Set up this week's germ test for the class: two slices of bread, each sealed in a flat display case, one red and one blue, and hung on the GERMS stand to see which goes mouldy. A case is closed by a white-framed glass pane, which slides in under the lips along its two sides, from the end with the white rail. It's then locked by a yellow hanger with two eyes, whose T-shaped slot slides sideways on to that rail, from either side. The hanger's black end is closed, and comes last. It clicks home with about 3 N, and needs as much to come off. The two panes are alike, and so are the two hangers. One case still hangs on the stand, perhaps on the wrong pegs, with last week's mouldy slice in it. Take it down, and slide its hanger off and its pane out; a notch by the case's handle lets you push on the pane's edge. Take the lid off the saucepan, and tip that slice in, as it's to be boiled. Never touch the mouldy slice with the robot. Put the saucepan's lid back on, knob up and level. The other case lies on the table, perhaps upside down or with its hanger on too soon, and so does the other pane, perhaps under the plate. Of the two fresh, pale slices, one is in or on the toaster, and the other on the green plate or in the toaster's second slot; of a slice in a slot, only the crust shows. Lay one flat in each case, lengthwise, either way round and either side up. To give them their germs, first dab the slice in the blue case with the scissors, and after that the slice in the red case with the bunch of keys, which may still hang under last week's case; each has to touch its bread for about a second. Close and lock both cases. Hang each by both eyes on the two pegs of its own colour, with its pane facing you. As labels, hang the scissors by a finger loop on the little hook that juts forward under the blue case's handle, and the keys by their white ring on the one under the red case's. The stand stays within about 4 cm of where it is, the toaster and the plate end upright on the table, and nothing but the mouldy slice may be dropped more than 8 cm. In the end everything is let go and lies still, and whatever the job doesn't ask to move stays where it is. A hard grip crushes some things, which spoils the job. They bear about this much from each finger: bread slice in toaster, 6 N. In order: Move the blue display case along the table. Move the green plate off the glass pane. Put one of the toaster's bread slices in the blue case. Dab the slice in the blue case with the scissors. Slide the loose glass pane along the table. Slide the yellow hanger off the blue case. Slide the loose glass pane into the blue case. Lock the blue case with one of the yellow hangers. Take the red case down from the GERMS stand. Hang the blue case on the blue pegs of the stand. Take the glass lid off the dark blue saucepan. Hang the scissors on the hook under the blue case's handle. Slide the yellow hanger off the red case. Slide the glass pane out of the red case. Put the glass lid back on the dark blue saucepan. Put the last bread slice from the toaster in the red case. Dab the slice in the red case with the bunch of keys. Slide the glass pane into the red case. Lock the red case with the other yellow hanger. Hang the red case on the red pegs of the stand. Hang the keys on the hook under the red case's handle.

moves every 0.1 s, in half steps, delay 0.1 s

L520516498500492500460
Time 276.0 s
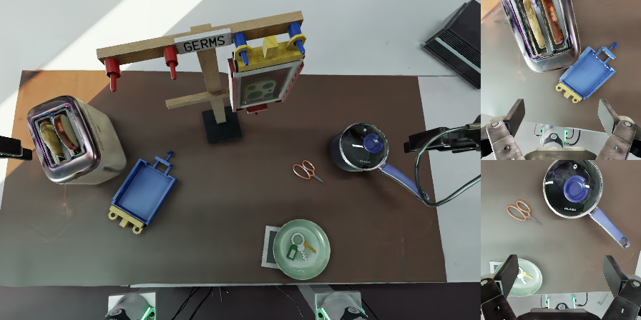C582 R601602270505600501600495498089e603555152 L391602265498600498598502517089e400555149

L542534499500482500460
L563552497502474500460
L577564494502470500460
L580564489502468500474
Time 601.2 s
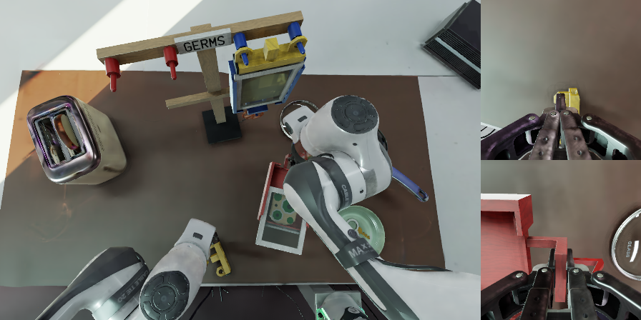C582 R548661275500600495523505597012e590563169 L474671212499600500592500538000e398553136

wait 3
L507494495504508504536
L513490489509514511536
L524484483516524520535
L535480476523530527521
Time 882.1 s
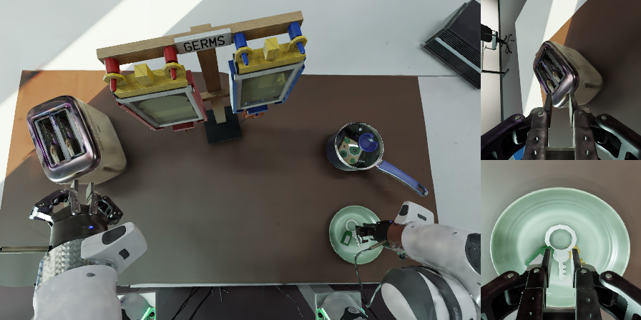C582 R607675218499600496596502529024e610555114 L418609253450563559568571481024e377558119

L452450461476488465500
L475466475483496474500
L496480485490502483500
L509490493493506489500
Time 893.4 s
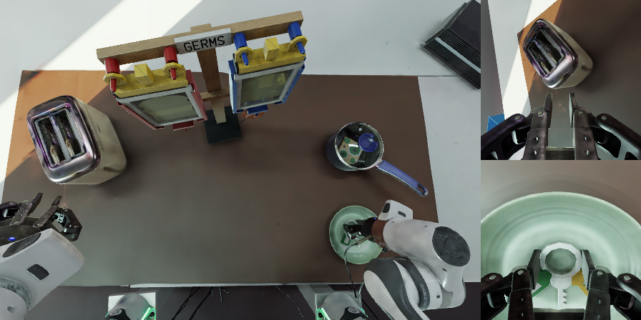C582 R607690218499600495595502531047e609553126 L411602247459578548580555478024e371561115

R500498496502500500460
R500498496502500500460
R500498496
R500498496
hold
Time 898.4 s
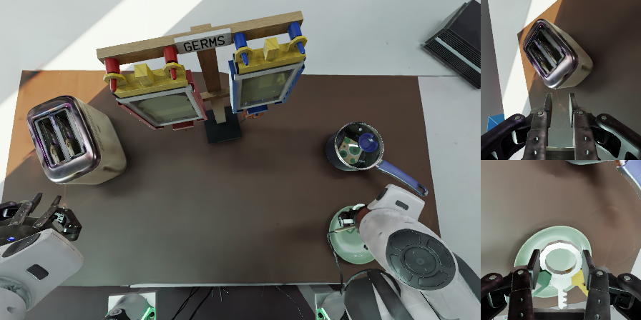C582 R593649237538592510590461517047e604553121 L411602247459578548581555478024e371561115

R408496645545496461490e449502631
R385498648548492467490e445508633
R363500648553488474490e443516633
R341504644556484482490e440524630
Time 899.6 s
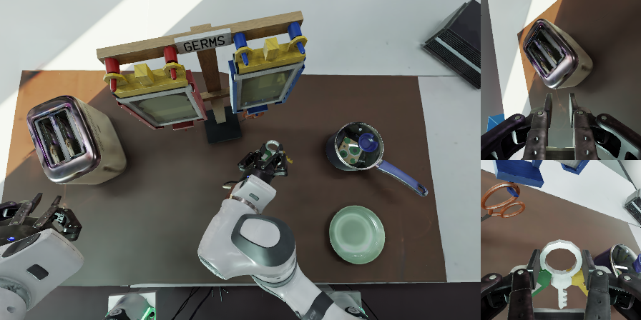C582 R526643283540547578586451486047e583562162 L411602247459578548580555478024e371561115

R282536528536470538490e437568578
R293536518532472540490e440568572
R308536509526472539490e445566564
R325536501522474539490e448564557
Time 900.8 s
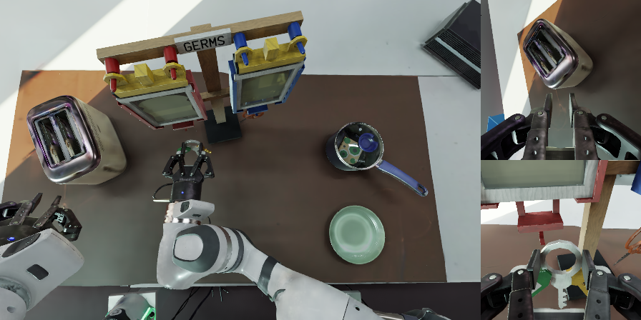C582 R471645284501528596600498499047e569577178 L411602247459578548580555478024e371561115

R466530496502492500490
R466532496502492500490
R468532497502492500490
R472530497500494500490
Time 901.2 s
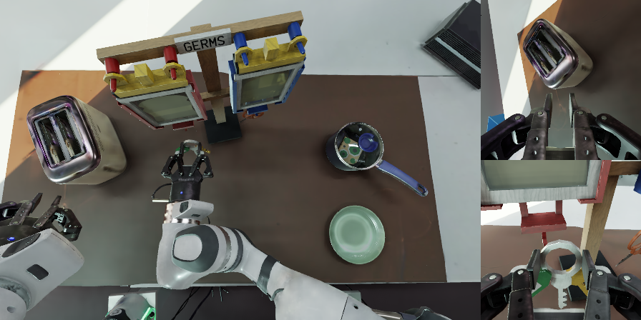C582 R470645284500527596600498500047e569578179 L411602247459578548580555478024e371561115

R480522498
R488510501
R496498502
R500494500
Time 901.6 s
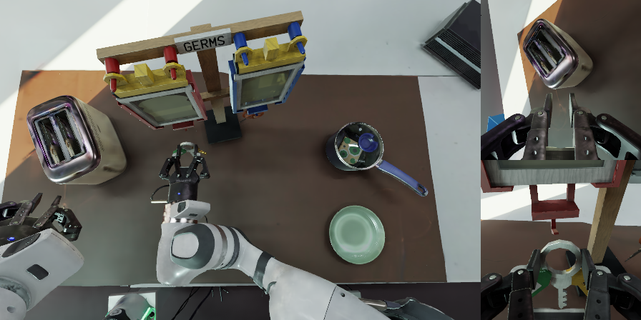C582 R467649284498527596600498502047e567580180 L411602247459578548580555478024e371561115

R502494498
R502496498
R504496496
R504496498
R504496498
R504498498
R504498498
R504498498
R503498508
R502500520
R499502528
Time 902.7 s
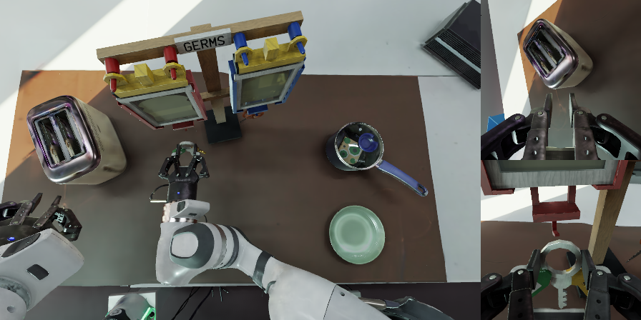C582 R466649284498527596600499502047e567580180 L411602247459578548580555478024e371561115

R496504536
R490510539
R486516541
R484522538
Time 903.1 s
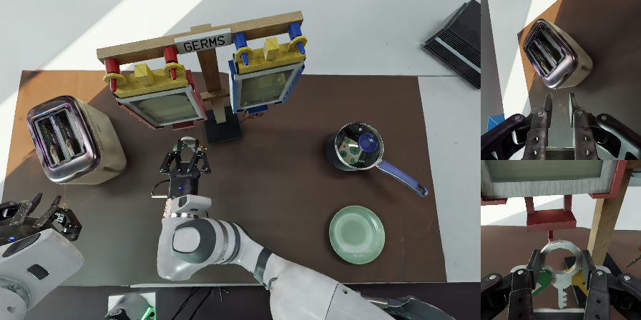C582 R468647288499526597600499502047e567581181 L411602247459578548580555478024e371561115

R482526538
R482526536
R482524534
R482522534
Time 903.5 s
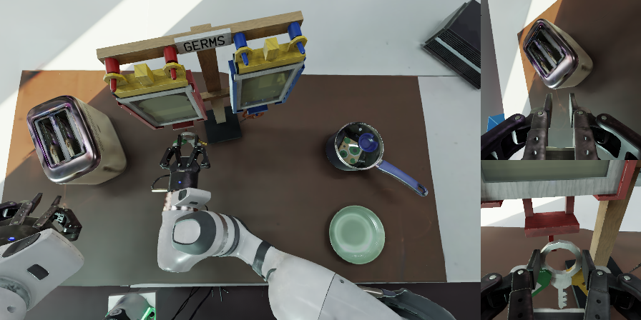C582 R467649292499526597600499502047e566584183 L411602247459578548580555478024e371561115

R482520532
R482520532
R482520532
R482522532
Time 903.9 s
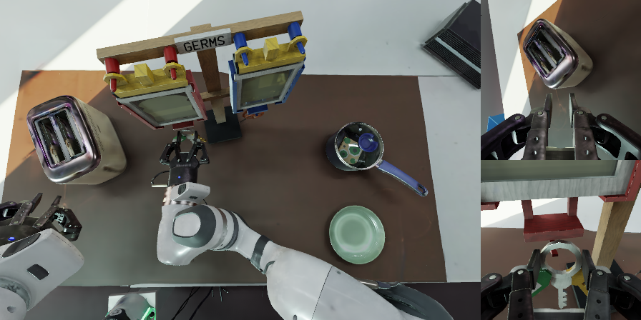C582 R466649295499526597600499502047e565586184 L411602247459578548580555478024e371561115

R482522534
R484522532
R484522532
R485520527
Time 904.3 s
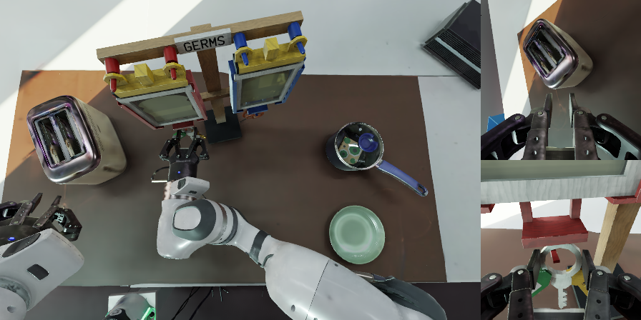C582 R466650298499526596600499502047e565588186 L411602247459578548580555478024e371561115

R484522520
R484524514
R487526513
R487528511
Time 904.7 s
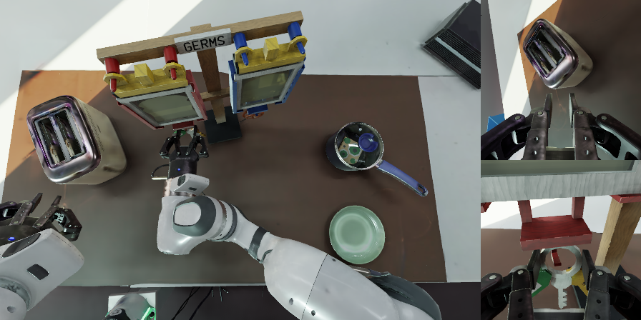C582 R465652299498526596600499502047e564590187 L411602247459578548580555478024e371561115

R489524511
R489520511
R489516511
R489514511
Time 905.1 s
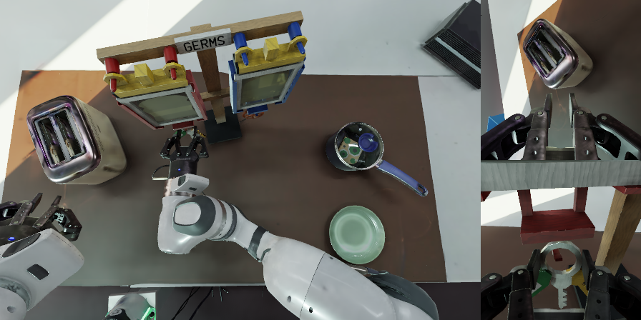C582 R465653299498527596600498502047e564590187 L411602247459578548580555478024e371561115

R489514511
R491514511
R493512509
R495506506
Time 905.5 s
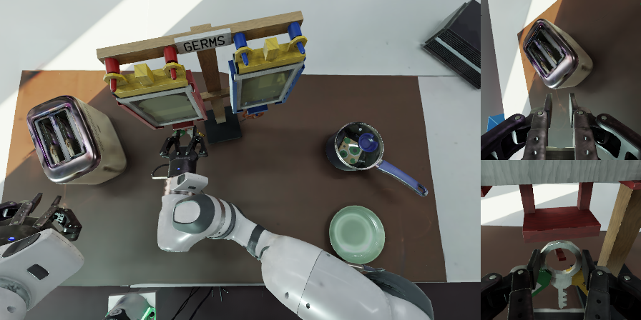C582 R464654300498527596600499502047e563592188 L411602247459578548580555478024e371561115

hold
hold
R502496498
R502498496
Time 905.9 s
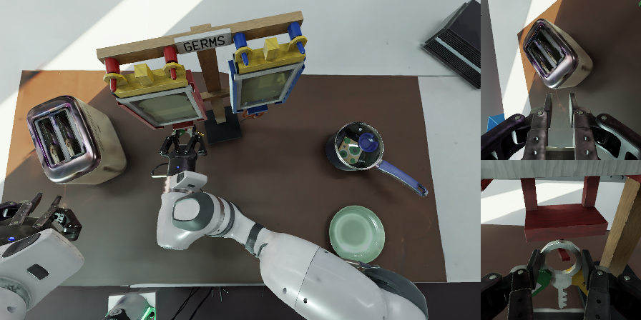C582 R464655301498527596600498502047e562593188 L411602247459578548580555478024e371561115

R502498496
R502498496
R502498496
R502498496
R504498496
R504498496
R504498496500500500521
R504498496500500500521
R504498496500500500521
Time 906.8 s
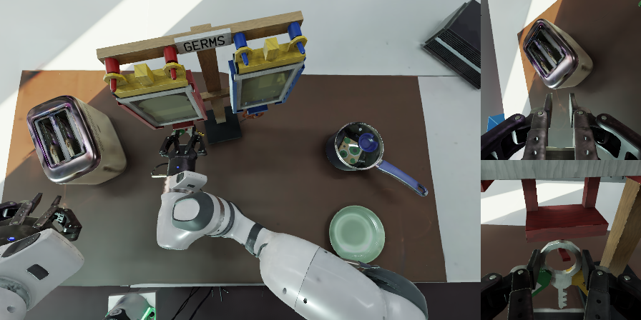C582 R463655301498527596600498503051e562593188 L411602247459578548580555478024e371561115

R504498496500500500513
R504500496
R504500498
R504502498
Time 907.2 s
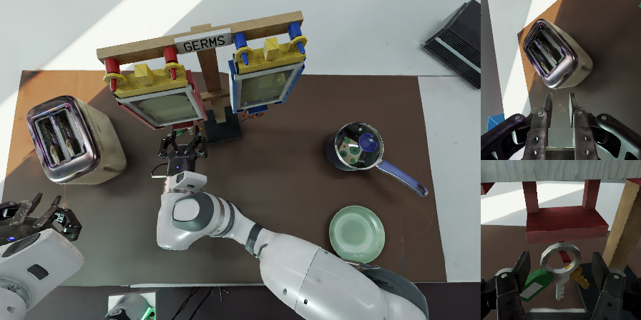C582 R463655301498527596600498503068e562593188 L411602247459578548580555478024e371561115

hold
hold
R504500502
hold
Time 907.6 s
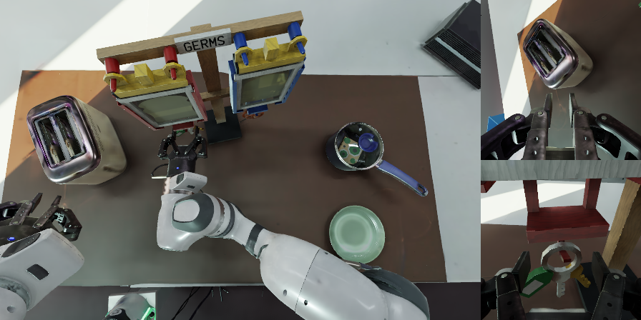C582 R464655300498527596600498503068e563593188 L411602247459578548580555478024e371561115

hold
R502496480
R500490460
R501484438
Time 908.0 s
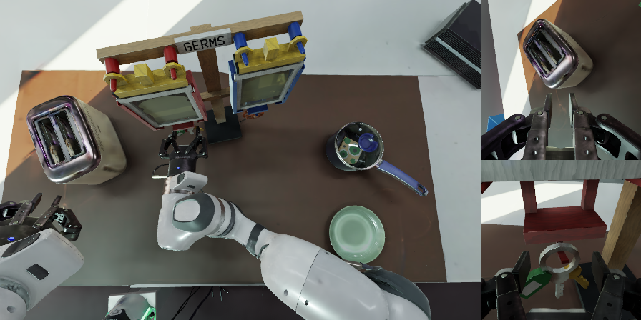C582 R464655300498527596600498503068e563592188 L411602247459578548580555478024e371561115

R502476424
R506460408
R511450395
R513446397
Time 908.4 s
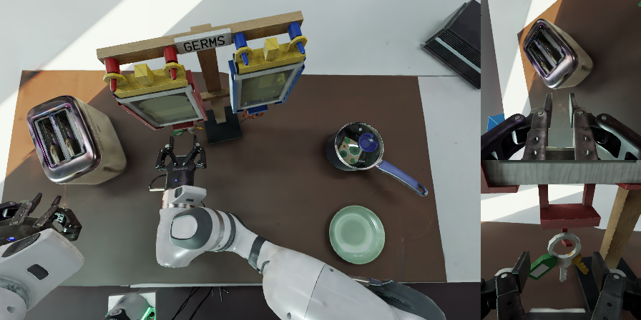C582 R463651290496526596600497505068e564586184 L411602247459578548580555478024e371561115

R517444403
R515462435
R514480463
R512498483498506502500
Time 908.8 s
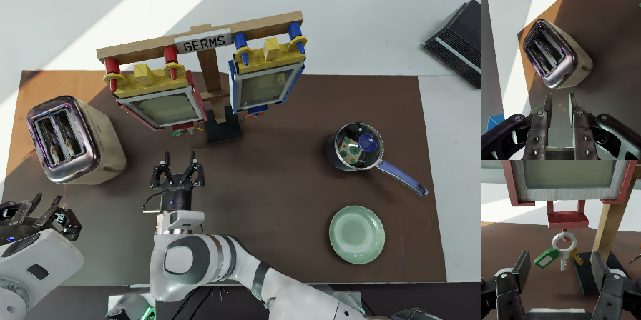C582 R463643278495526597600497505068e567577177 L411602247459578548580555478024e371561115

R509506493498506502500
R506508497496506504500
R502504498498506504500
hold
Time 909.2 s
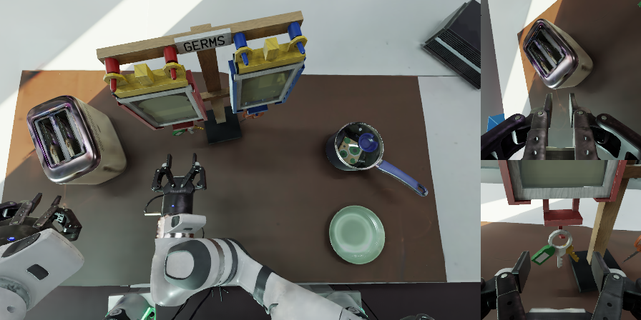C582 R465643277497526596600498504068e568576176 L411602247459578548580555478024e371561115

R496498500
R494498499
R492498499
R494500501
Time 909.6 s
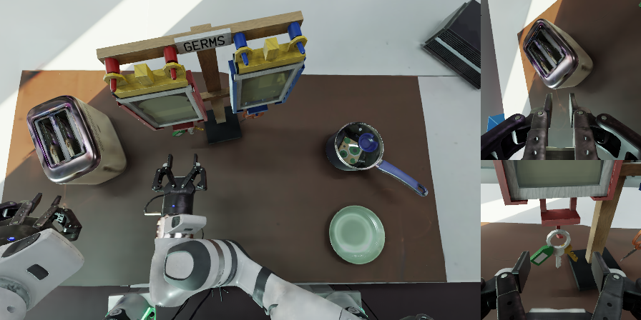C582 R465643276498526596600498503068e568576176 L411602247459578548580555478024e371561115

R494500501
R496500504
R496502502
R496504502
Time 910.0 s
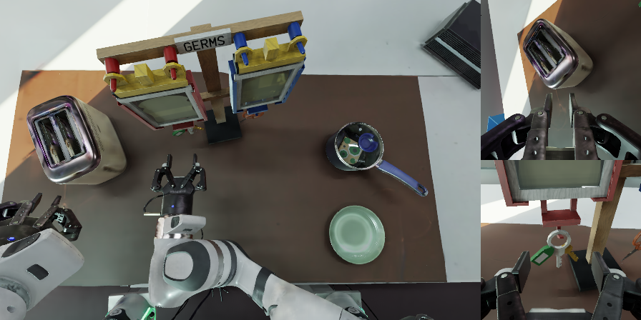C582 R465642276498526597600499502068e568576176 L411602247459578548580555478024e371561115

R496504502
R498504502
R498504502
R498504504
R500504502
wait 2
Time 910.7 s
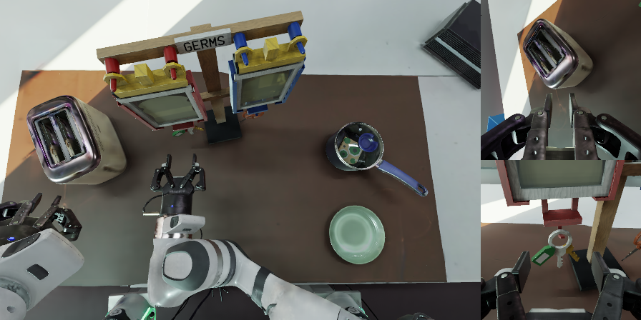C582 R464643277498526596600499502068e567577176 L411602247459578548580555478024e371561115

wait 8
R506496503e502496498
R521490508498504496500e505492492
R548482517499510494500e510482485
R580468525497520492500e517472476
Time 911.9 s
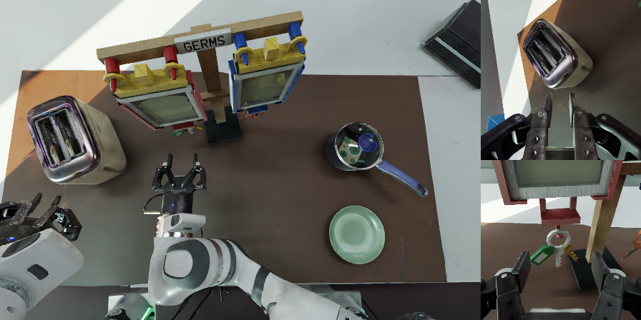C582 R466643278500527596600498501068e567576176 L411602247459578548580555478024e371561115

R614450528497528490500e526460463
R644432526495534487500e534448449
R673418523493538487500e543438438
R702412512491544489500e552430427
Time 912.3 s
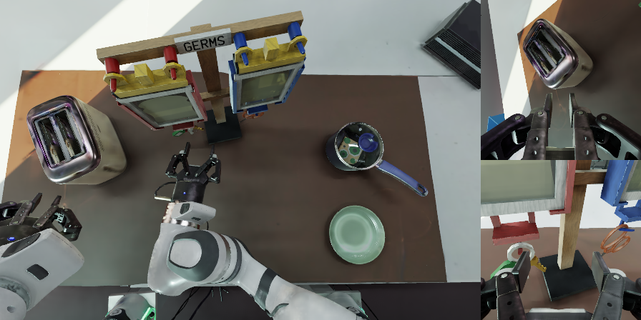C582 R481639284516530594599494485068e569573173 L411602247459578548580555478024e371561115

R727408499487550491500e561426418
R746408481482554496500e570426409
R756410461478556502500e577428402
R760416440475556507500e584432394
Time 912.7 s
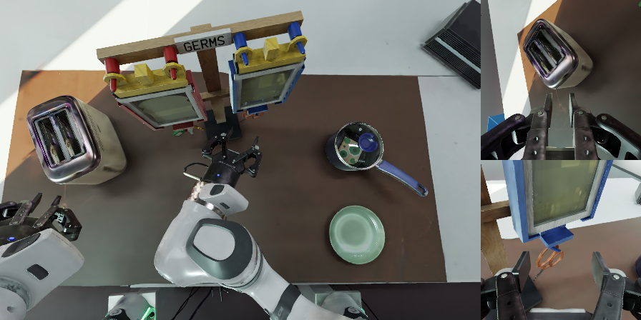C582 R518624287546538580589488455068e578564163 L411602247459578548580555478024e371561115

R756428419470554515500e591438389
R746442398467552525500e597444386
R728458380462550532500e601454382
R708474366461544540500e603464383
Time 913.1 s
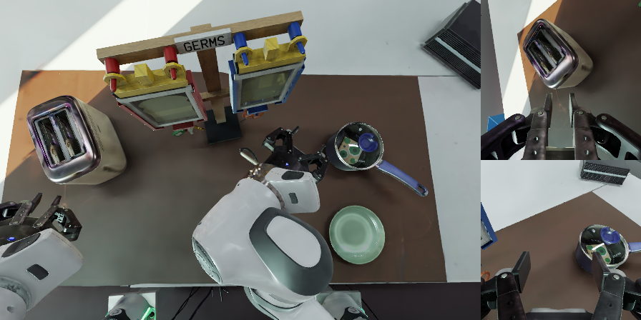C582 R555614277562557554572487432068e589557150 L411602247459578548580555478024e371561115

R679488357461538548500e607474385
R647502351460532554500e609482387
R617510350461526558500e608492391
R586516354465520561500e604502397
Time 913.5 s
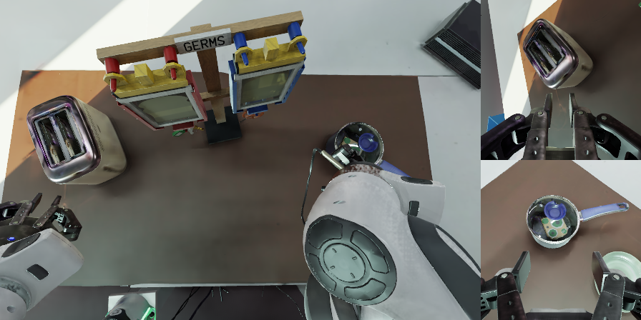C582 R578611260554579529560489421068e601553138 L411602247459578548580555478024e371561115

R561518362467514561500e601508402
R540516372471508561500e595514408
R523514386476504558500e588520417
R511510401482500552500e580522426
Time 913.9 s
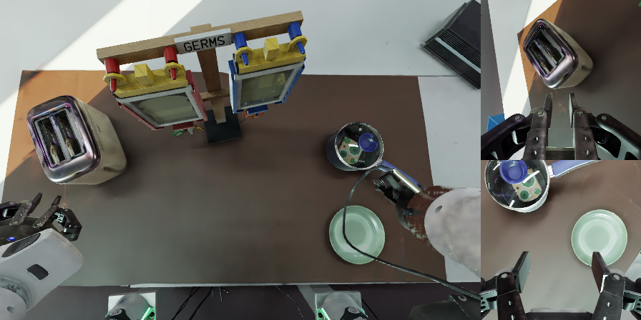C582 R588612242527596509555492417068e614553127 L411602247459578548580555478024e371561115

R503508416487498545500e569522435
R497508431490498537500e556520446
R498506447493498525500e543516458
R498508464498498514500e530512469
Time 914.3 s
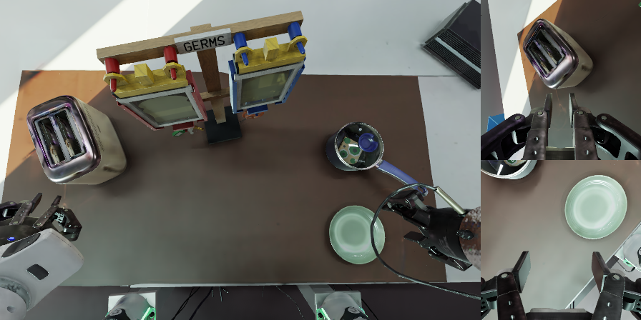C582 R589612232505600500555498417068e622555120 L411602247459578548580555478024e371561115

R497508475499498506500
R496508479
R498506482
R502506484
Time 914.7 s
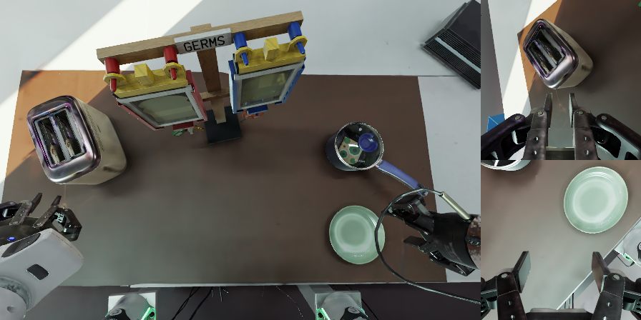C582 R588612230501600499556498417068e624556119 L411602247459578548580555478024e371561115

R502504484
R501502488
R501500492
hold
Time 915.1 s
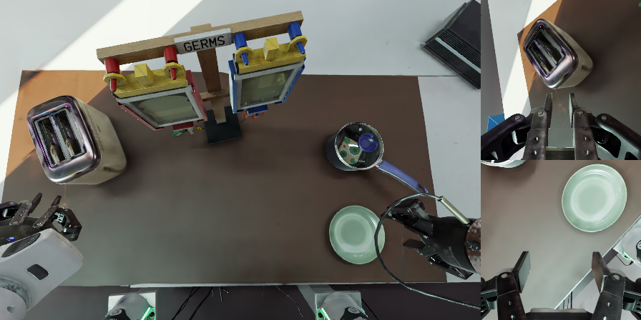C582 R588613228500600499556499417068e625557117 L411602247459578548580555478024e371561115

hold
R499500506
R499500508
R499500508
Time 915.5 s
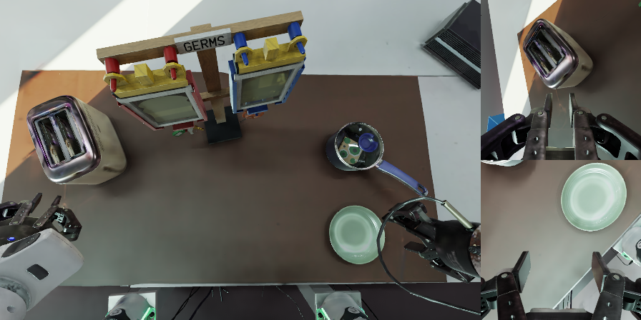C582 R588613228500600499556499417068e626557116 L411602247459578548580555478024e371561115

R499500508
R499500506
R499502506
R502502504
R502502504
R502502504
R502502504500500500521 L500500500500500500540
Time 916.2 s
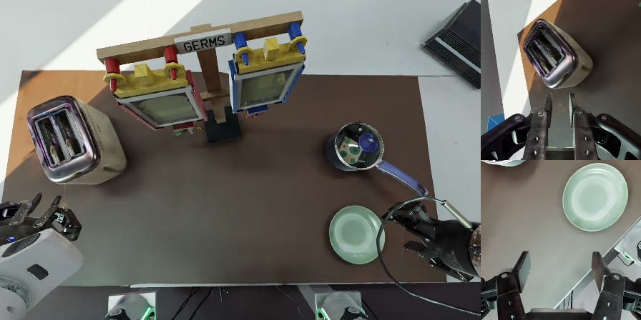C582 R588613228500600500556500417068e626557116 L411602247459578548580555478024e371561115

R502502504500500500521 L500500500500500500540
R502502504500500500519 L500500500500500500540
R502502502500500500505 L500500500500500500540
L500500500500500500537
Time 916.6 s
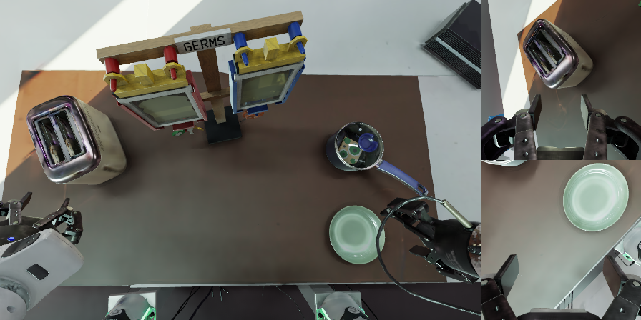C582 R588613228500600500556500417089e626557116 L411602247459578548580555478059e371561115

L500500500500500500524
L500500500500500500510
hold
hold
